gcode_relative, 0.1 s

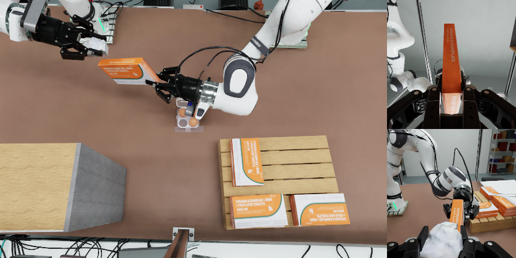R 427 -249 457, 9 94 -32, 99 -10 -1, 50. L 474 -115 354, -24 -97 3, 97 -24 4, 26. Camera 876 35 1040, -32 0 -95, -2 100 0

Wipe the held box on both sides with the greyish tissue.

T1 G91 G1 X-2.8 Y1.2 Z-0.1 A0.2 B0.0 C1.3 S10.4
T2 G91 G1 X0.2 Y-0.4 Z0.4 A2.2 B10.4 C0.1 S0.0
